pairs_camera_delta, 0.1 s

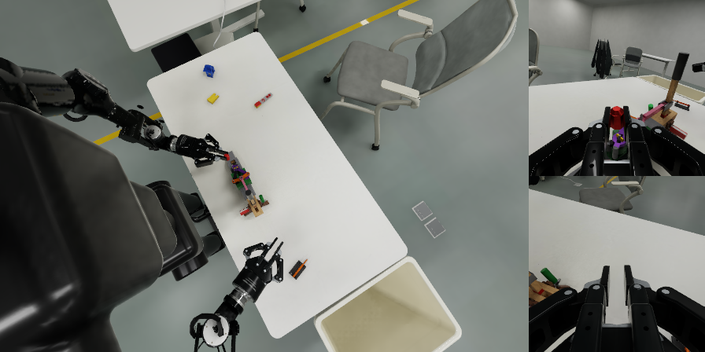R 38 201 626, 57 -59 57, 79 58 -19, 17. L -142 -72 747, 97 25 -2, -24 88 -40, 18. Camera 846, 0 -23 -97

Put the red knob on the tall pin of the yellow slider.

R: position x=+0 y=+0 z=+0 grip=-1 | L: position x=+12 y=+26 z=-5 rotation rx=+2.1 ry=+3.1 rz=-2.1 grip=-14
